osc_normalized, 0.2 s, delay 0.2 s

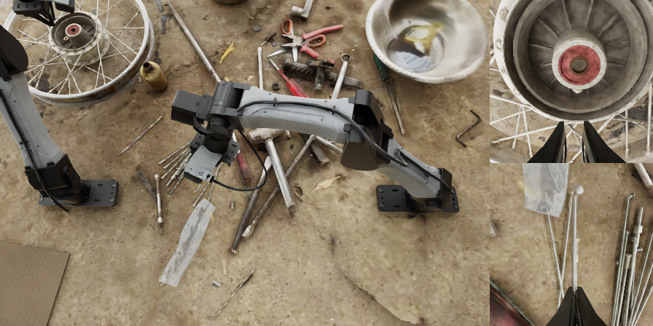R 65 88 64, -29 25 -92, 39 91 12, 3. L 452 537 129, 4 6 -100, -99 -10 -5, 16. Camera -141 -11 767, 29 2 -96, 2 -100 -1

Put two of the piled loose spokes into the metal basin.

[-0.002, -0.001, -0.005, -0.012, -0.003, 0.000, 1.00, 0.000, 0.000, -0.003, -0.003, 0.003, 0.000, 0.65]
